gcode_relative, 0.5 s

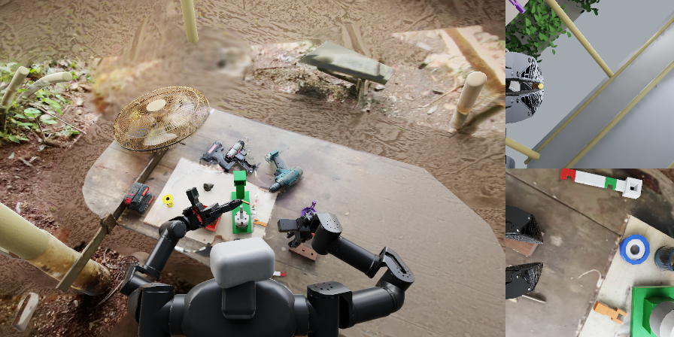R 357 -209 46, 4 27 -96, 99 9 7, 25. L 438 9 261, 9 -85 52, -70 31 64, 7. Camera -123 -17 1357, 55 -2 -83, 0 -100 2

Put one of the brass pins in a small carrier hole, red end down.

T1 G91 G1 X-16.5 Y-30.1 Z8.9 A-5.4 B3.1 C-5.2 S24.9
T2 G91 G1 X0.0 Y0.0 Z0.0 A0.0 B0.0 C0.0 S0.0
